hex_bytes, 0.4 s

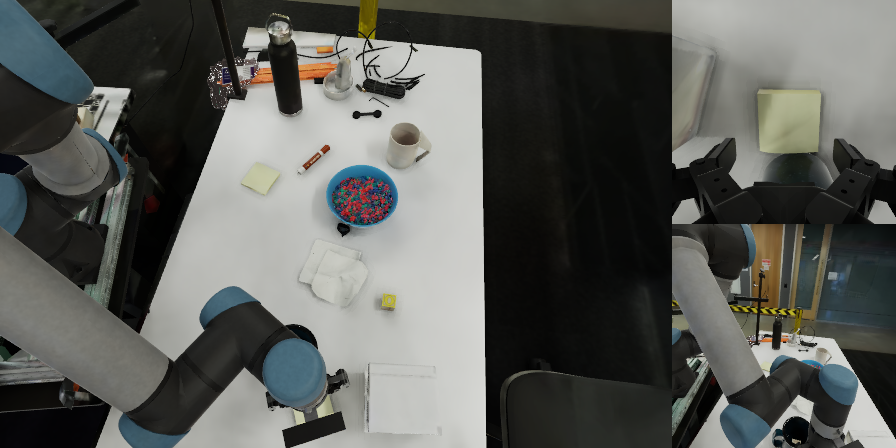R -48 795 46, 1 100 -3, -96 0 -28, 85. Camera 878, 0 89 45, 100 0 0

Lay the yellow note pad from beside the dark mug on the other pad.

7F67FC7FB800800800003
